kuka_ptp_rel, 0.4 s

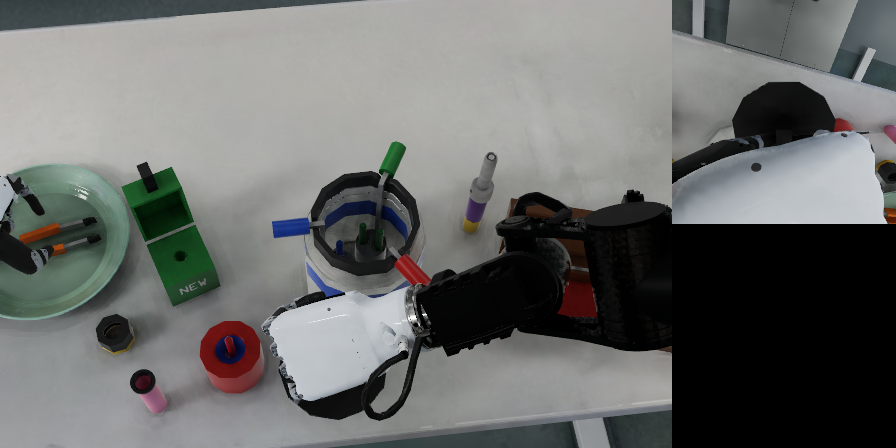R joints 92 -7 -28 76 -128 -20 14, 348 45 104, 10 3 -99, -28 96 0, 13, tips -26 121 183, -32 161 205, -38 125 157, -59 130 148, -79 136 140. L joints -42 21 -54 -28 112 -8 -9, 547 357 41, 17 -49 -85, 97 25 5, 43, tips 9 110 196, 11 186 203, 23 127 151, 45 133 145, 66 138 140. Camera 82 64 888, 47 -4 -88, -8 -100 0

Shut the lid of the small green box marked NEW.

R: PTP_REL {A1 2.80, A2 -1.55, A3 1.10, A4 2.01, A5 1.93, A6 1.13, A7 1.66}
R: GRIP(0.0)
L: PTP_REL {A1 1.26, A2 2.66, A3 -0.90, A4 -6.67, A5 -1.01, A6 -2.82, A7 3.41}
L: GRIP(49.6)
